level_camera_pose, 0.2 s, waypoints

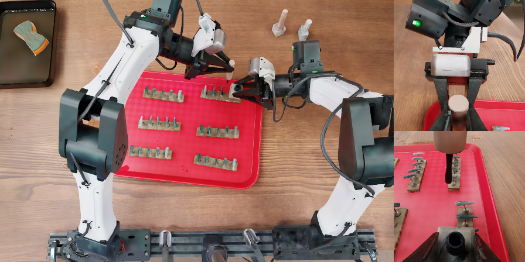R 106 807 357, -91 39 11, 14 5 99, 28. L 67 701 368, 92 35 -16, -13 -12 -98, 13. Camera 891, 0 96 29, 100 0 0
R527702339409539511514505599028 L517675342592535484487488402013

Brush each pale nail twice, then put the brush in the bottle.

R527702339409539511514505599000 L508679346591540489496482402000
